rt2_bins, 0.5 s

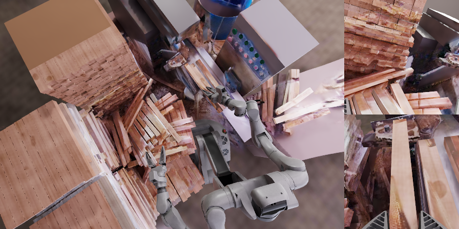R 643 -11 89, 70 32 -64, 32 -94 -13, 34. L 290 465 147, 95 -1 -33, 10 -94 33, 119. Camera 310 341 1208, 18 -5 -98, -24 -97 0

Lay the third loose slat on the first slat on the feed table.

0 148 73 128 130 129 127 255 128 128 128 128 128 128 3
